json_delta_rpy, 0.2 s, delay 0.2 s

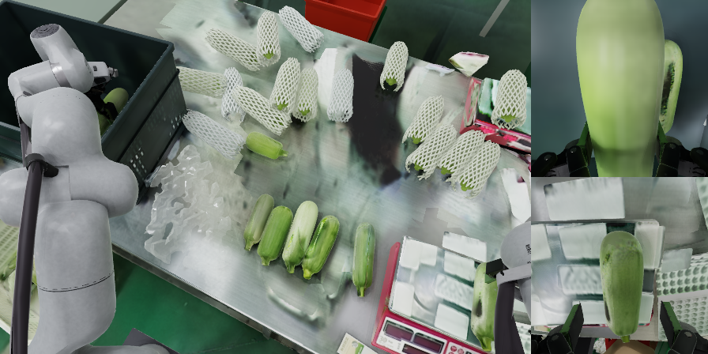R 539 -453 215, -1 0 -100, 7 -100 0, 87. L 567 773 138, 0 -1 -100, 8 -100 1, 66. Camera 160 -5 1032, 43 20 -88, 42 -91 0

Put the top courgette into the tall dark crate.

{"left": {"grip": 0.28}}
